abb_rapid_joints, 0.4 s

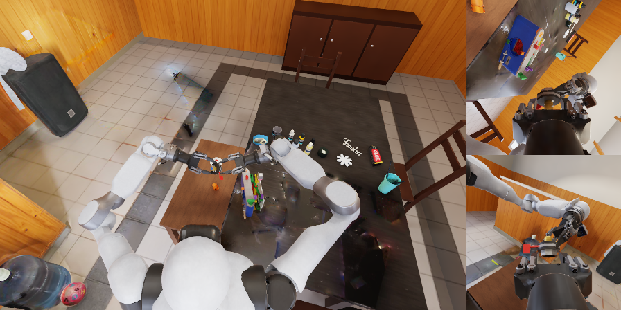R joints -129 -47 87 77 84 27 -69, 502 -16 305, -15 94 -30, 90 25 35, 47. L joints -10 -47 27 -77 135 32 -78, 496 5 312, -18 -95 -27, 57 -33 75, 52. Camera -119 -62 1162, 63 -1 -77, 1 -100 2
T_ROB_R: MoveAbsJ [-128.6,-47.1,86.5,77.4,84.5,27.2,-69.2], vmax, fine, tool0;
T_ROB_R: g_MoveTo 47.2;
T_ROB_L: MoveAbsJ [-10.1,-47.0,26.7,-76.6,135.5,32.0,-78.4], vmax, fine, tool0;
T_ROB_L: g_MoveTo 52.0;

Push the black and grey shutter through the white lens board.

T_ROB_R: MoveAbsJ [-128.5,-46.9,86.4,77.9,84.3,27.0,-68.6], vmax, fine, tool0;
T_ROB_R: g_MoveTo 0.0;
T_ROB_L: g_MoveTo 11.6;
